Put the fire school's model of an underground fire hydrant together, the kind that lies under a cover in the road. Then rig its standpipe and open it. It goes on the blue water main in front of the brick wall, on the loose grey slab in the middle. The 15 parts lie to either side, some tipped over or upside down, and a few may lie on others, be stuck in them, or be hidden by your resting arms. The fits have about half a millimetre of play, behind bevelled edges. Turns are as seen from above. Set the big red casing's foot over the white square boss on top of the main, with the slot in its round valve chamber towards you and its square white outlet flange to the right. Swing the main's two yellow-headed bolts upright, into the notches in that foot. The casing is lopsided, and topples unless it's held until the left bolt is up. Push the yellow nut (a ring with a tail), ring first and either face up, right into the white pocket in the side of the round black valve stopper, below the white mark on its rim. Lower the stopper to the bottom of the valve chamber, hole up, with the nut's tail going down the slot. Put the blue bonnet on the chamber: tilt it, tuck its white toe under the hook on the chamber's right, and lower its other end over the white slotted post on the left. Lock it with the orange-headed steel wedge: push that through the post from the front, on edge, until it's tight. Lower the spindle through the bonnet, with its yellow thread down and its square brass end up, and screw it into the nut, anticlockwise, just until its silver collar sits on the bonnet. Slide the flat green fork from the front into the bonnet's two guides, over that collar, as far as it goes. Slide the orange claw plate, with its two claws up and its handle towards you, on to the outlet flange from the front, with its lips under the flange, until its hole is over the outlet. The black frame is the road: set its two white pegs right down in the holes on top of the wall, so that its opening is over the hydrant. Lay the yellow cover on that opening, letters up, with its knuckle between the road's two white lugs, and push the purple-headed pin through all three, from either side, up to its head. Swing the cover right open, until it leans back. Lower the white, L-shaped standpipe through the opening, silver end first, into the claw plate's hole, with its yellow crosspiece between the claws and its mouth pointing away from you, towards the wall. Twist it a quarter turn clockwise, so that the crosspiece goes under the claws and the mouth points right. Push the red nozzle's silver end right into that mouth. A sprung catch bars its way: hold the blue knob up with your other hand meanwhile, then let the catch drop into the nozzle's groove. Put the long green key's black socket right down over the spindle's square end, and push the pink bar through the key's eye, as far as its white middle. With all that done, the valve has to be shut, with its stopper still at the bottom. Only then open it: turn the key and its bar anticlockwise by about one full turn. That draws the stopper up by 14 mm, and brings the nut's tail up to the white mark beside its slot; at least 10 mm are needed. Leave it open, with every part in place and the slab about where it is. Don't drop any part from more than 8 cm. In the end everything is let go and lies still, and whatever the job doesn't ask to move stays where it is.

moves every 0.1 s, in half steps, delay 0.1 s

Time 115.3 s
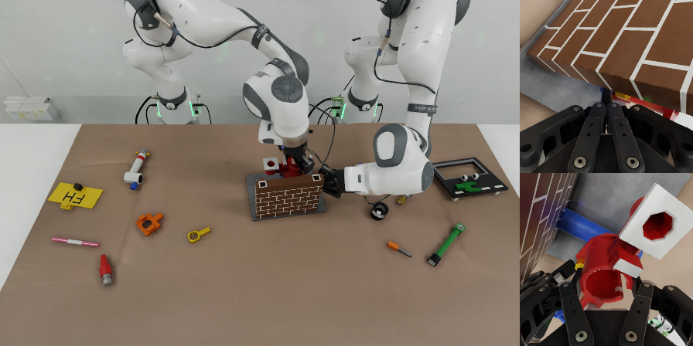C552 R533687404515598516440497580060e440591476 L544697397433563540447422534000e613590469

L489484511
L486488511
L484490512
L480492513
L477492516
